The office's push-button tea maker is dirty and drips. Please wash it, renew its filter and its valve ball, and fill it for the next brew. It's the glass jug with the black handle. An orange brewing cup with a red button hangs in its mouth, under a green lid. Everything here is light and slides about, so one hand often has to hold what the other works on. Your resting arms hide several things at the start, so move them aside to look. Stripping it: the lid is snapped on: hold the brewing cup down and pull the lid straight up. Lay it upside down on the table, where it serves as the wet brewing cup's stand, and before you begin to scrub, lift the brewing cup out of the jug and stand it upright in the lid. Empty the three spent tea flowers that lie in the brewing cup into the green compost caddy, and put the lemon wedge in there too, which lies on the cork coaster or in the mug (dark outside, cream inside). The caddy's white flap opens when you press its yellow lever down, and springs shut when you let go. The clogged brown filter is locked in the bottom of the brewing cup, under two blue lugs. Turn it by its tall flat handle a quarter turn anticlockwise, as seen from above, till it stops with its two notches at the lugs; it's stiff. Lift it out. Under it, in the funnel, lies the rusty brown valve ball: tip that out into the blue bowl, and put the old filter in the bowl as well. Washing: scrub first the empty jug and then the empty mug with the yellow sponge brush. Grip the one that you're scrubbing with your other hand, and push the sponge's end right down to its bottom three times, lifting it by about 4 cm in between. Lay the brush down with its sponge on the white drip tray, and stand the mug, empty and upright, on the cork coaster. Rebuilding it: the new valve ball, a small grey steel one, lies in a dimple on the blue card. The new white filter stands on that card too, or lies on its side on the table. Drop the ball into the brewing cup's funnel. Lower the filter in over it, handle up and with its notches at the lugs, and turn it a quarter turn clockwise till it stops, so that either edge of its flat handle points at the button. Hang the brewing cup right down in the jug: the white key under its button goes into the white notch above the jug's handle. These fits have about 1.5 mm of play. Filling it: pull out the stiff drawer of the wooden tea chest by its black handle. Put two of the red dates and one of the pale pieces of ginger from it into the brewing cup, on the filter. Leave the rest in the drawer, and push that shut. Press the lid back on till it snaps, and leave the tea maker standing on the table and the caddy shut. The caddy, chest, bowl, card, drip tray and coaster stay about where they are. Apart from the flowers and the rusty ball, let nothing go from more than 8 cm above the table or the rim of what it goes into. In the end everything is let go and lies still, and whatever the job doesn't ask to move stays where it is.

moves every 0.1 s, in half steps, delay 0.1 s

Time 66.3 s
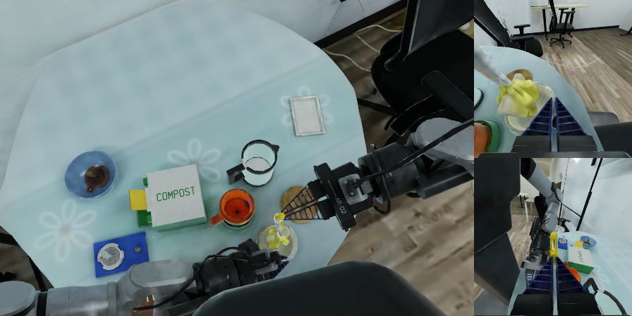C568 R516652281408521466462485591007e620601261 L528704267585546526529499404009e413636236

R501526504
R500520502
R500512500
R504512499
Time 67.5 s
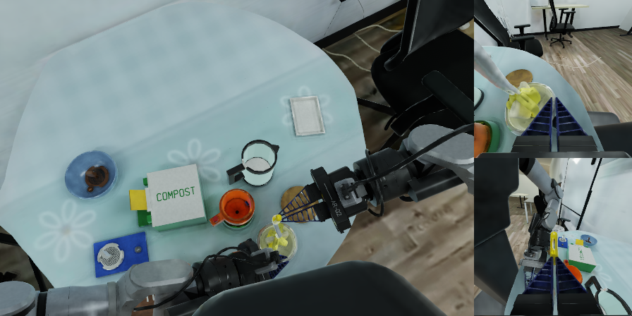C568 R516655281408520466463485592007e619604261 L528704268585546526530499404009e412636236

R500442502
R498438501
R498462500
R498488500
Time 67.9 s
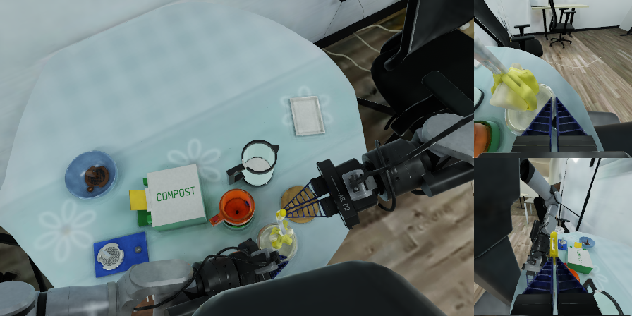C568 R517646281408521466463486592007e621598260 L528704268585546526530499404009e412636236

R498526500
R500554502
R500562502
R500556502
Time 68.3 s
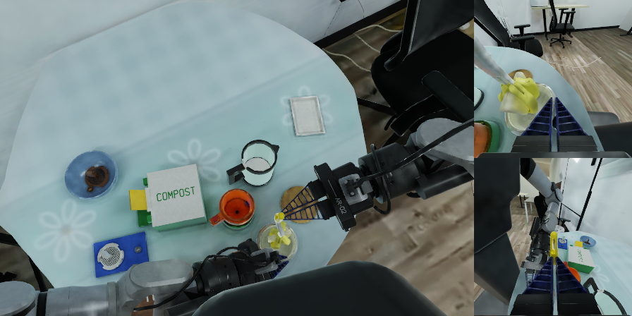C568 R516652281408521466463485591007e620601261 L528704268585546526530499404009e412636236

R501532502
R502512500
R506486501
R504460501
